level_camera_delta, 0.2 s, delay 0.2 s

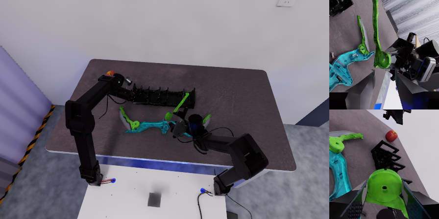R 31 787 495, -71 26 65, 36 -67 65, 45. L -99 728 552, 93 32 -17, 20 -85 -49, 29. Camera 941, 0 82 57, 100 0 0

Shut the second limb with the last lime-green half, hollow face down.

R547534500469506476487 L451500486500498511501
